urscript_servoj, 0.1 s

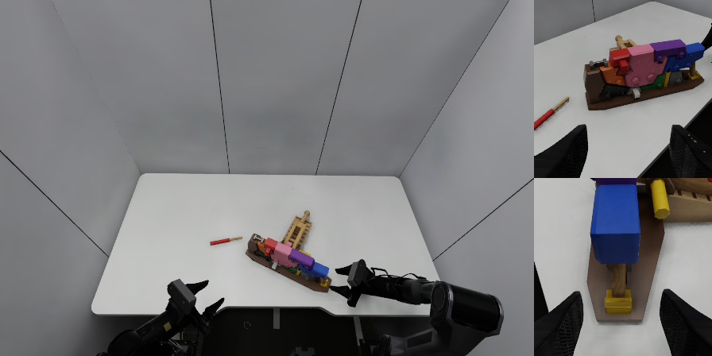R joints -15 91 -15 -95 -50 23, 212 -189 73, 34 71 -61, 90 -43 0, 52. L joints -30 9 -16 -16 38 20, 124 185 217, 65 -62 -44, -69 -73 0, 56. Camera -101 59 970, 63 -2 -77, 0 -100 2
servoj([-0.2550, 1.5860, -0.2575, -1.6500, -0.8710, 0.4055]) # right
rq_move(122) # right
servoj([-0.5163, 0.1631, -0.2773, -0.2851, 0.6617, 0.3412]) # left
rq_move(112) # left

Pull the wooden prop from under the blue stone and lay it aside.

servoj([-0.2613, 1.5843, -0.2477, -1.6559, -0.8851, 0.4131]) # right
rq_move(120) # right
rq_move(111) # left
